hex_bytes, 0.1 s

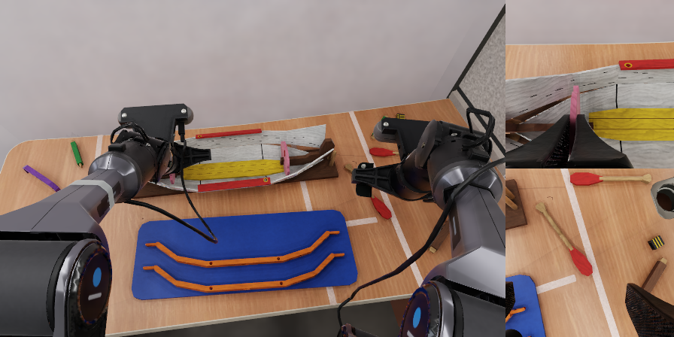R 247 527 312, 11 94 32, 98 -5 -17, 97. L -163 558 404, -8 81 58, 99 1 11, 4. Camera 646, 0 83 56, 100 0 0

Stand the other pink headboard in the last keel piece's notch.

80080080080080080003E80081C80584A7CC82AFFF
